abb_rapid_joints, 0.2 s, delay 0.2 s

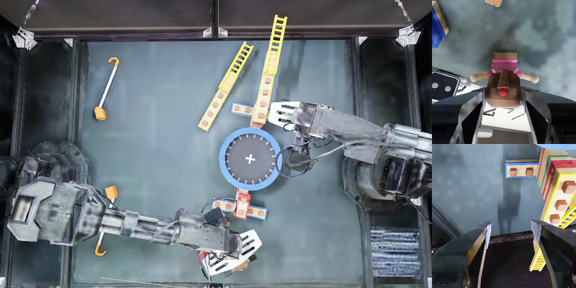R joints -18 -11 23 -16 76 -92, 151 -196 171, 27 -7 -96, 21 98 -1, 44. L joints -15 34 -11 -27 49 -121, -230 -66 57, -42 -23 -88, 50 -87 -1, 35. Camera 0 -7 853, 11 1 -99, 0 -100 -1
T_ROB_R: MoveAbsJ [-18.4,-10.7,22.9,-16.4,75.7,-91.6], vmax, fine, tool0;
T_ROB_R: g_MoveTo 44.0;
T_ROB_L: MoveAbsJ [-14.7,34.2,-11.3,-27.5,48.6,-121.1], vmax, fine, tool0;
T_ROB_L: g_MoveTo 34.6;

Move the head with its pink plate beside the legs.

T_ROB_R: g_MoveTo 45.3;
T_ROB_L: MoveAbsJ [-14.6,34.5,-11.1,-27.7,47.8,-120.7], vmax, fine, tool0;
T_ROB_L: g_MoveTo 0.5;
